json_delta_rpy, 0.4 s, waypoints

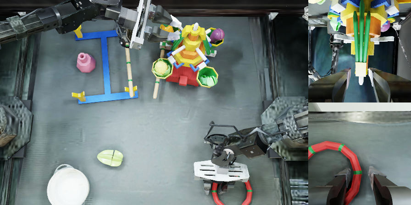R -192 -205 20, -50 4 -86, 5 100 1, 29. L 221 -81 248, -16 -95 -28, 99 -15 -4, 28. Camera -151 -21 908, 26 0 -97, 0 -100 0

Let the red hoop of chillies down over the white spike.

{"right": {"position": {"x": 0.8, "y": -5.9, "z": -3.2}, "rotation": {"roll": -1.1, "pitch": -0.2, "yaw": 0.0}, "grip": 0.46}, "left": {"position": {"x": 5.3, "y": 12.4, "z": 10.4}, "rotation": {"roll": -0.8, "pitch": -0.9, "yaw": 0.3}, "grip": 0.45}}
